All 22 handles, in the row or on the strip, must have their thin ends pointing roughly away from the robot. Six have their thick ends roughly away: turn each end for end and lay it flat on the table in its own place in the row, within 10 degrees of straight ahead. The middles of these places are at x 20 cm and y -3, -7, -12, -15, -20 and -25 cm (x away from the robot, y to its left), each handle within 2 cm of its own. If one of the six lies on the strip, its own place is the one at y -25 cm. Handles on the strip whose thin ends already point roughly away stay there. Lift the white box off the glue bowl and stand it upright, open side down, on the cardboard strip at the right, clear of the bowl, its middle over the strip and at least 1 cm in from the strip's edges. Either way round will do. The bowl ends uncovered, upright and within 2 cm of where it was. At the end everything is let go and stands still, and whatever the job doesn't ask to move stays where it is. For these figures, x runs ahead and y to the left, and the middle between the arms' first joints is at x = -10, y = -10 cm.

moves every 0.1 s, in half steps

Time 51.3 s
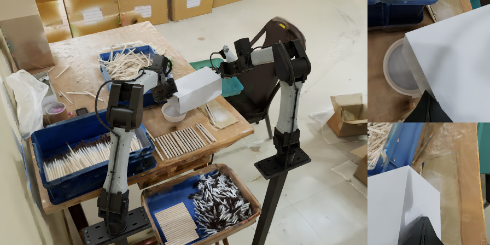C542 R537708559434562543573539556000 L488713526529578555591459510000

R500508482485468515500 L650448541535526459500
R503512489484468513500 L650444550543526461500
R491512482484470513500 L635436546542524464500
R496520488482470514500 L638438552549524468500
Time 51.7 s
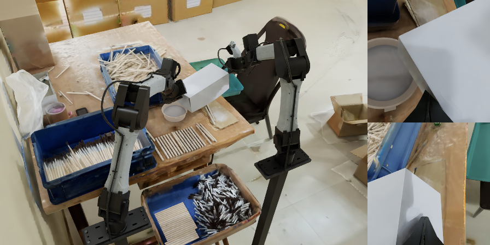C542 R544707565432560542570538560000 L498715529534573559588454506000

R493526495480470513500 L630438562552524470500
R483528489477472512500 L616432561550522471500
R485534497477474512500 L615432568554522474500
R479534477476476510500 L593414561550520476500
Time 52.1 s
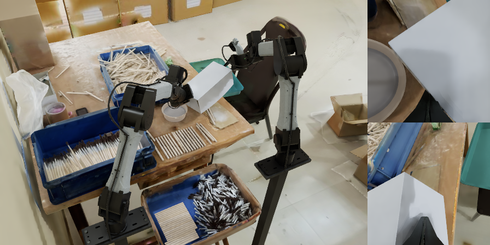C542 R547707573429559538566538564000 L506722532538569561587451500000

R474530468476480510500 L581396559550518476500
R475538484475482509500 L570392574555518476500
R474538480474484507500 L566388569553516476500
R473546505474482507500 L566398587560518477500
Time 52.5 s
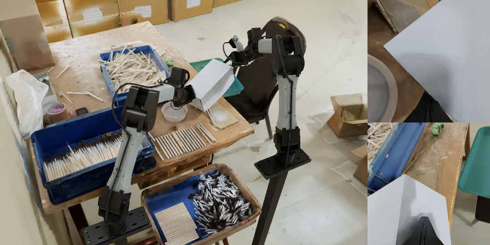C542 R547706578427558537564538567000 L509724536540565564587450496000

R476552488472484506500 L562398574557518479500
R472554503472484506500 L550402587559516483500
R470556502472486506500 L537402591558512485500
R469554510472486506500 L528400596559510487500
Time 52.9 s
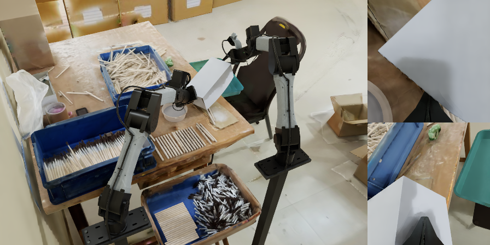C542 R547707587426557536563537568000 L511727543542560568587451491000

R471554488472486506500 L526394579554510487500
R473556478471488504500 L521396570549508490500
R474554476471488504500 L518396565547508491500
R471550484472488503500 L519398567547506491500
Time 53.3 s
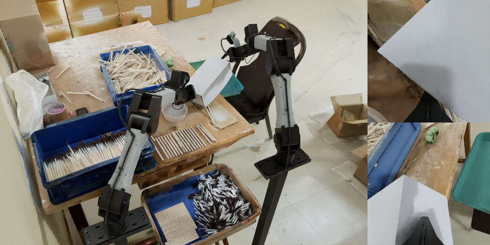C542 R546708592426557535562538569000 L510728549541556571587453487000

R469554480471488504500 L517402561545504492500
R470556473471488504500 L517406554541504492500
R471556470471488504500 L515410553539504493500
R471552470472490503500 L513408554538502491500
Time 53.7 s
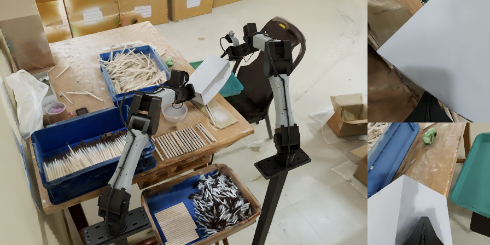C542 R545709595426558534561538569000 L509728552541554573587454485000

R469552471472490503500 L512410553537502492500
R471554470472488503500 L512414548534502491500
R471556466472490503500 L515414542532502492500
R470556460472490503500 L516416535532504492500
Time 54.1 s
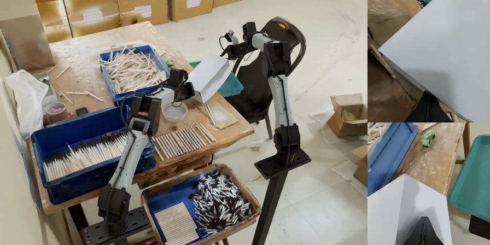C542 R545709597426558534561538569000 L508727555540553575588454485000

R472554456471490504500 L517418532530504493500
R472554456472490503500 L519418531532504492500
R472554456472490503500 L519418531531504490500
R472552456472490503500 L519418531531504490500
R472552456472490503500 L519418531531504490500
R472552456472490503500 L519418531531504490500
R470564457471490504500 L513418534531502490500
R470574457471490504500 L505418536531502490500
R469586458468488503500 L500418538532500492500
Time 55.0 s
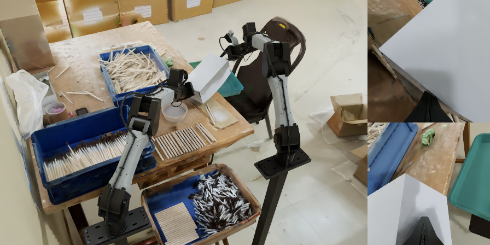C542 R545710597426558534561539569000 L508727555540553575588454485000

R468592456466488504500 L495418539532500492500
R468588456468488503500 L497418538532500492500
R469578453469490505500 L500418538532500492500
R469564453471490504500 L505418536532502492500
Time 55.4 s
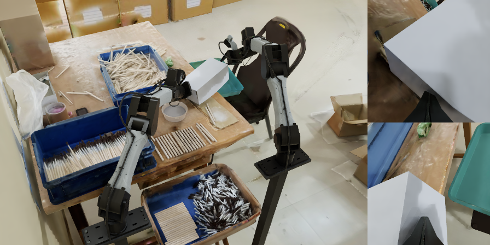C542 R545717598426560531562541567000 L505727556539553575588454487000

R469562453473488505500 L505418536532502492500
R466564452472488503500 L503418537532502492500
R466568452471488504500 L500418538532500492500
R466568452471488504500 L497418538531500490500
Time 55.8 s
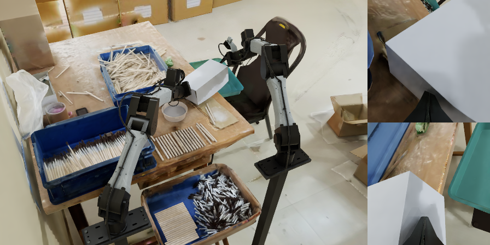C542 R545720598426561530562542567000 L504727556538553576588455487000

R466558452473488505500 L502418538531500490500
R467546454476490506500 L505418536531502490500
R467538454478488505500 L509418534529502491500
R467536454478488505500 L510422531529502491500
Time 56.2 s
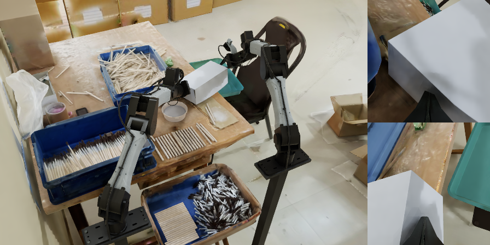C542 R545722598426561529562543566000 L503726557538552577588454487000

R466538452478488505500 L511424530529502491500
R466536452476488506500 L511428530528502492500
R466538452476488506500 L512428527528502492500
R466536452476488506500 L512428527528502492500
R466536452476488506500 L510428528528502492500
R466536452476488506500 L512428527528502492500
R466536452476488506500 L512428527528502492500
R466538452476488506500 L512428527528502492500
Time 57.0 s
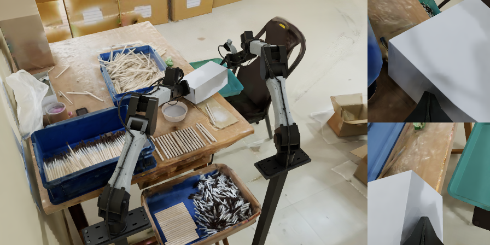C542 R545723598426561529562543566000 L503726557538552577588454487000

R467534454478490505500 L512428527528502492500
R467528454479490507500 L512428527528502492500
R467526454480490506500 L515428528528504492500
R467526454480490506500 L515428528528504492500
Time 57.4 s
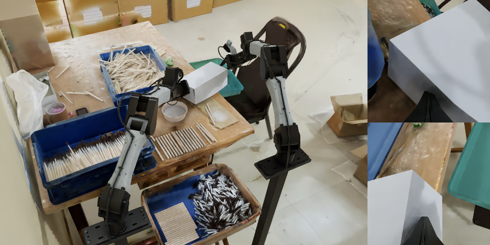C542 R545724597427562529562543566000 L503726558538552577588454487000

R467524454480490506500 L515428528528504492500
R468522456480490506500 L517428527528504492500
R466520457480490506500 L518430525528504492500
R466520457480490506500 L518432525528504492500
R466520457480490506500 L518432525526504493500
R468530456479490507500 L518444525526504493500
R467538454478490505500 L518454525524504494500
R467542454476490506500 L518460525522504495500
R467546454476490506500 L518466525522504495500
